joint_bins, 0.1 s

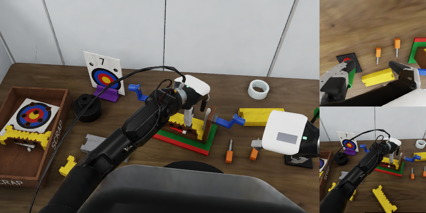R joints -86 -82 107 -29 -33 -8 -4, 357 -247 176, 22 -7 -97, 35 94 1, 61, tips -5 99 187, -5 179 181, -14 122 115, -33 124 111, -52 128 109. L joints -46 1 -30 19 55 14 -50, 525 -71 90, -12 -18 -98, 82 -57 1, 58, tips 10 102 184, 8 179 179, 17 123 114, 36 124 110, 55 128 108. Camera -3 21 815, 61 2 -79, 4 -100 0

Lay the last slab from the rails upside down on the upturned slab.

128 128 128 128 128 128 128 163 128 128 128 128 128 128 128 128 128 128 128 128 128 128 128 129 127 127 131 129 127 130 163 128 127 128 128 128 128 128 128 128 128 128 128 128 128 128
